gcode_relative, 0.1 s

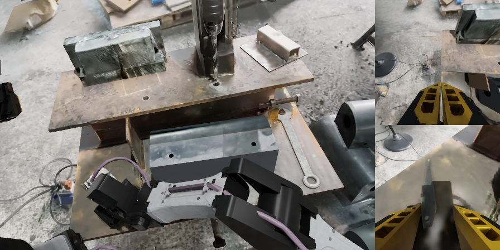R 180 290 13, 40 61 -68, 85 -53 2, 53. L 242 442 308, 66 23 -72, 33 -94 0, 0. Camera -120 -24 685, 64 16 -75, 12 -99 -12

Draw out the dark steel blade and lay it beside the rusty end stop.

T1 G91 G1 X-0.2 Y-1.0 Z0.5 A-0.3 B0.0 C0.0 S53.9
